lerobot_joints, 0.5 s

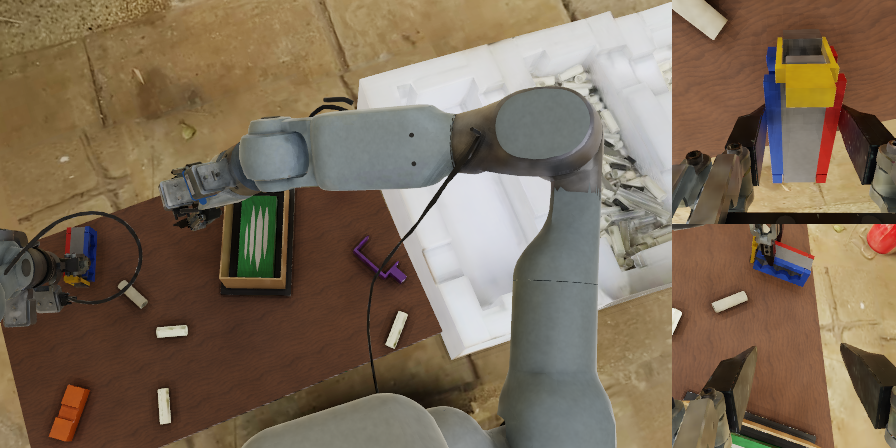R joints 40 70 -87 91 68 -20 -18, 515 154 429, 20 62 -76, 96 5 29, 56. L joints 131 43 -51 -84 60 -25 0, 528 380 252, 26 -9 -96, 24 97 -3, 44. Camera 98 -5 1447, 29 -9 -95, -29 -96 0
{"right_j1.pos": 39.8, "right_j2.pos": 69.6, "right_j3.pos": -86.7, "right_j4.pos": 91.2, "right_j5.pos": 68.3, "right_j6.pos": -20.0, "right_j7.pos": -18.3, "right_grip.pos": 56, "left_j1.pos": 130.6, "left_j2.pos": 42.6, "left_j3.pos": -50.8, "left_j4.pos": -84.0, "left_j5.pos": 59.9, "left_j6.pos": -25.4, "left_j7.pos": -0.1, "left_grip.pos": 43}

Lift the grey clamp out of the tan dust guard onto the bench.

{"right_j1.pos": 40.0, "right_j2.pos": 69.7, "right_j3.pos": -87.0, "right_j4.pos": 91.1, "right_j5.pos": 68.4, "right_j6.pos": -19.9, "right_j7.pos": -18.2, "right_grip.pos": 56, "left_j1.pos": 136.4, "left_j2.pos": 45.7, "left_j3.pos": -51.8, "left_j4.pos": -78.6, "left_j5.pos": 61.5, "left_j6.pos": -23.6, "left_j7.pos": -3.0, "left_grip.pos": 0}
